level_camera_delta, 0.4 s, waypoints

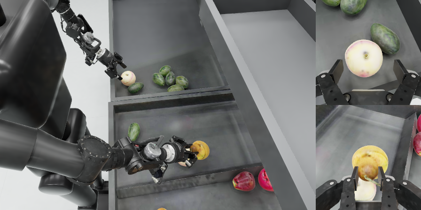R 142 851 419, 65 65 39, 51 1 -86, 36. L -188 898 904, 61 79 -8, -16 2 -99, 87. Camera 984, 0 79 61, 100 0 0

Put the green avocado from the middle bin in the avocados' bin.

R481501500498497502464 L505477452502532503501
